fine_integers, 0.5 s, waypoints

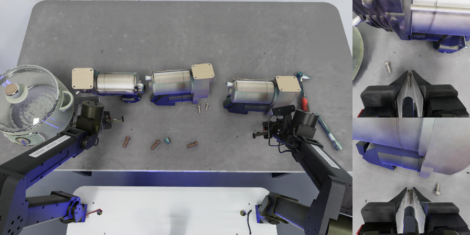R 298 -336 33, 58 16 -80, 20 -98 -5, 10. L 323 253 38, 60 7 -80, 9 -100 -2, 10. Camera 9 -13 861, 35 0 -94, 0 -100 0
29839,-33589,3278,-28665,-2733,-9496,1041,32251,25275,3800,-29309,-1289,-9804,1044

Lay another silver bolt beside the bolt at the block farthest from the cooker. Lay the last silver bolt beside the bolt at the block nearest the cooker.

32434,-36331,2975,-28501,-3506,-10255,0,34881,27760,3317,-28784,-2924,-10172,0
